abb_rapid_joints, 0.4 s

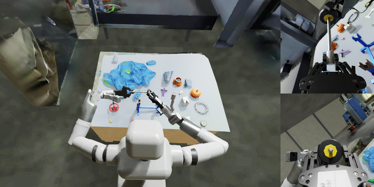R joints 31 60 -62 -119 99 -26 19, 419 -39 343, 58 71 39, 75 -28 -60, 51. L joints -29 47 20 -98 -21 -23 -59, 447 91 319, 24 -96 -13, -63 -6 -78, 16. Camera -122 19 1243, 51 1 -86, 3 -100 1
T_ROB_R: MoveAbsJ [31.1,59.8,-62.3,-119.0,98.8,-26.2,19.0], vmax, fine, tool0;
T_ROB_R: g_MoveTo 51.0;
T_ROB_L: MoveAbsJ [-28.7,47.4,20.2,-98.2,-21.3,-22.7,-58.9], vmax, fine, tool0;
T_ROB_L: g_MoveTo 15.9;

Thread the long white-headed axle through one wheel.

T_ROB_R: MoveAbsJ [33.3,49.7,-65.4,-115.1,92.7,-26.4,12.9], vmax, fine, tool0;
T_ROB_R: g_MoveTo 39.9;
T_ROB_L: g_MoveTo 0.0;
